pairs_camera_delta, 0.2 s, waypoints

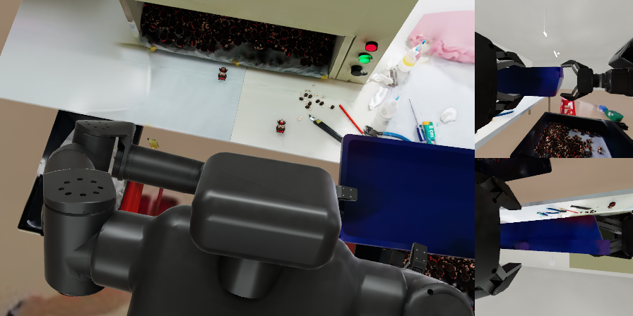R 367 177 921, 33 -91 26, 1 -27 -96, 105. L 241 86 947, 100 7 -2, 0 28 96, 55. Camera 1100, 0 -27 -96

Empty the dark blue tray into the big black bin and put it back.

R: position x=+1 y=+3 z=+2 rotation rx=-0.6 ry=+0.3 rz=+0.0 grip=+1 | L: position x=+0 y=-5 z=+0 rotation rx=+0.6 ry=+0.0 rz=-0.6 grip=-41
